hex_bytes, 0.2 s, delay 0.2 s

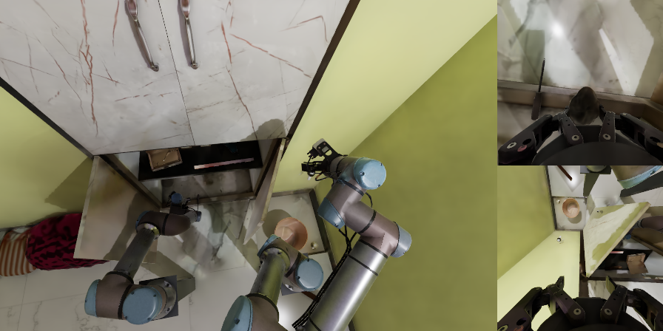R 319 786 358, -8 87 48, -98 0 -18, 87. L -368 1931 484, -5 99 16, -95 0 -30, 62. Camera 1399, 8 92 39, 100 -9 0

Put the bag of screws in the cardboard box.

80080080080080080000680080080080080080062B
